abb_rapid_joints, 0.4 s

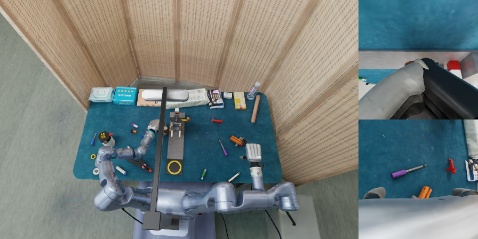R joints 3 -65 2 -94 -88 87 -7, 325 -404 194, 45 40 -80, 87 0 49, 96, tips -13 75 142, -19 157 146, -29 85 92, -45 83 82, -60 78 70. L joints -51 -103 -25 -74 32 46 28, 479 75 61, 1 -70 -71, 100 1 0, 44, tips -1 89 122, 15 125 145, 19 65 66, 34 65 59, 50 71 53. Camera -83 -48 1322, 46 2 -89, 5 -100 0
T_ROB_R: MoveAbsJ [3.4,-65.0,2.3,-93.9,-87.5,86.5,-6.7], vmax, fine, tool0;
T_ROB_R: g_MoveTo 96.0;
T_ROB_R: Set_thumb [-13.1,75.2,142.4];
T_ROB_R: Set_index [-19.5,157.3,145.8];
T_ROB_R: Set_middle [-29.5,84.8,92.0];
T_ROB_R: Set_ring [-45.0,82.8,82.1];
T_ROB_R: Set_little [-60.1,78.1,70.3];
T_ROB_L: MoveAbsJ [-50.9,-103.1,-25.1,-74.3,31.7,45.7,28.4], vmax, fine, tool0;
T_ROB_L: g_MoveTo 44.3;
T_ROB_L: Set_thumb [-1.4,88.6,122.1];
T_ROB_L: Set_index [15.5,124.8,145.2];
T_ROB_L: Set_middle [18.6,65.1,66.1];
T_ROB_L: Set_ring [33.8,65.4,59.1];
T_ROB_L: Set_little [49.9,71.3,53.2];

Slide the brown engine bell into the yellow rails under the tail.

T_ROB_L: MoveAbsJ [-51.7,-103.5,-25.3,-74.2,30.9,46.2,28.9], vmax, fine, tool0;
T_ROB_L: g_MoveTo 0.0;
T_ROB_L: Set_thumb [-1.4,88.6,122.2];
